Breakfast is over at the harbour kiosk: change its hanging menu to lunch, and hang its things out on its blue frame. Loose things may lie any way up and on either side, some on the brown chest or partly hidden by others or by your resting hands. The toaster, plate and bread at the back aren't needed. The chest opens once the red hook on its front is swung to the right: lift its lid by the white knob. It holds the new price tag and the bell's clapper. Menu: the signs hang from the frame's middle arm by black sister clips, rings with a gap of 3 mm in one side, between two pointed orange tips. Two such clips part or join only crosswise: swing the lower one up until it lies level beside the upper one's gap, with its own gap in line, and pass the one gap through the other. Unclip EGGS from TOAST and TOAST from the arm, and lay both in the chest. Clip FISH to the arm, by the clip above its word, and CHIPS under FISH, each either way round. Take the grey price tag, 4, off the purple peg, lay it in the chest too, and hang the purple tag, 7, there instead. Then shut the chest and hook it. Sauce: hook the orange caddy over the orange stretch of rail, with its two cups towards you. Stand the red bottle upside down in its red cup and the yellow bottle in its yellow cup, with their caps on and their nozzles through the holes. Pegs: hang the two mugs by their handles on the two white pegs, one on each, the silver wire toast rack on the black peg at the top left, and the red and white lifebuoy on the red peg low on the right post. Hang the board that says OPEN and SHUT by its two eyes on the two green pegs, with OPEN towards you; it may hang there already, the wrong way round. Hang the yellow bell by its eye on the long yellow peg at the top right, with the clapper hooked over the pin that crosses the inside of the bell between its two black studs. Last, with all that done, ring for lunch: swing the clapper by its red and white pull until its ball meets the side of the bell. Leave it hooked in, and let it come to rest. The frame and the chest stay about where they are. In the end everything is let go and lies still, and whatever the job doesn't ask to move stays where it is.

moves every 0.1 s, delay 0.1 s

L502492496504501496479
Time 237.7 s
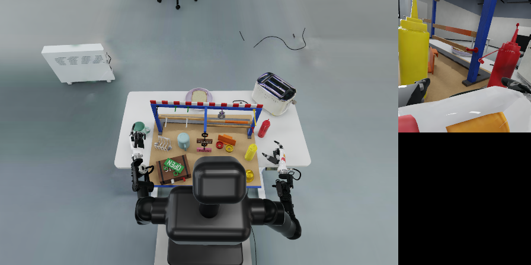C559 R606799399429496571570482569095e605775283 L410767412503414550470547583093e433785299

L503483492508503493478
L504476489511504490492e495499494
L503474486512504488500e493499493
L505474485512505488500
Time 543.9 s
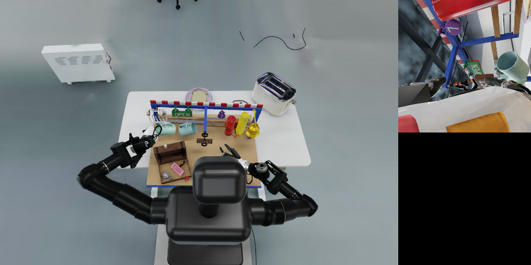C559 R532775389456475586470595512054e619757308 L424772391451586487536534587059e395705320

R483500501494501493500
R487500502495501495500e501478530
R490503502494502494500
R491501502496502494500
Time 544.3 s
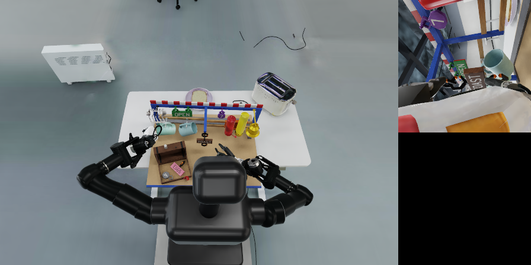C559 R526776389457488589478598502054e616754318 L424772391451586487536534587059e395704320

R491501501497501495500
R495501500498500497500e499484515
R496501501498501497500e498487513
R496502502497502496500
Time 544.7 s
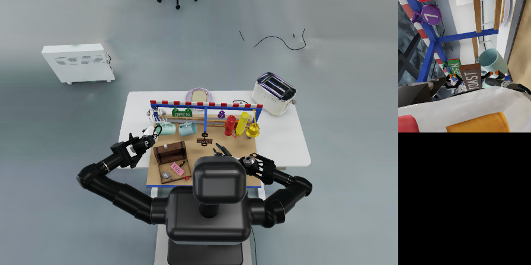C559 R524776389457493590482598499054e615749325 L424772391451586487536534587059e395704320

R493502501496502497500
R495502501497501498500
R498501501e499489508
R501502501e501490505
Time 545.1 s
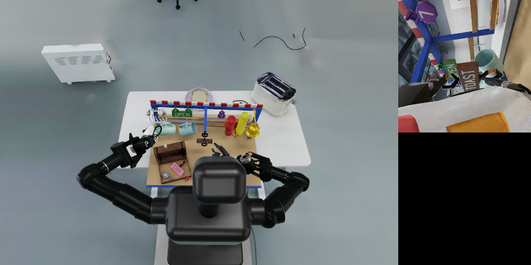C559 R521777389459498591485599495054e613747329 L424772391451586487536534587059e395704320

R502501501
R502502501
R502502501
R501502500
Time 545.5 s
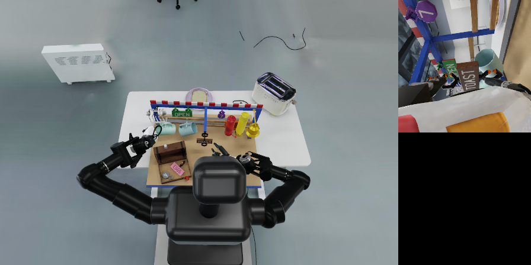C559 R521777390459498591486599495054e613745331 L424772391451586487536534587059e395704320

hold
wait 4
R498500506
R495499511
R495499509
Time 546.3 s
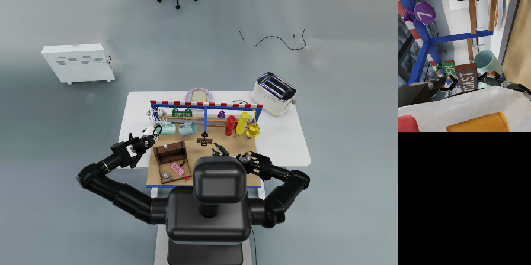C559 R521777391459499591486599495054e612745331 L424772391451586487536534587059e395704320

R496499507e497484511
R496500507e497479513
R497498509
R497498507
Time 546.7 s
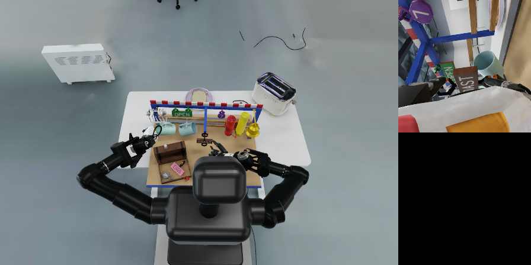C559 R519777394459499591486599495055e611740335 L424772391451586487536534587059e395704320

R496499505
R496500505e495484509
R496500506e495480511
R498498506
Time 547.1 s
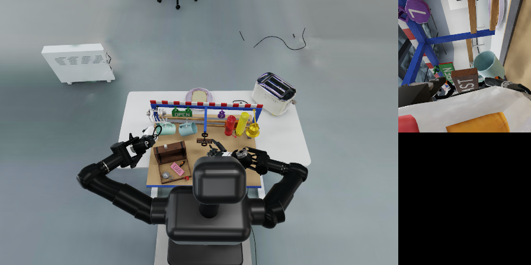C559 R518777397459499591486599495055e609737337 L424772391451586487536534587059e395704320

R499498503
hold
hold
hold
R499500500500500500460
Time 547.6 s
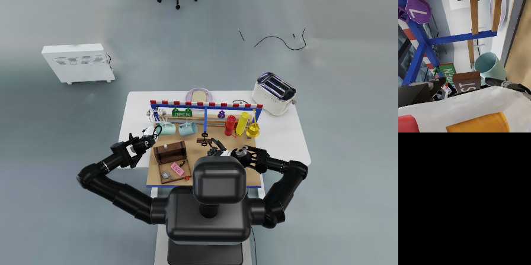C559 R518777398459499591486599495055e609735339 L424772391451586487536534587059e395704320

R499500500500500500460
R499500500500500500466
R500500500500500500467
R500500500500500500467
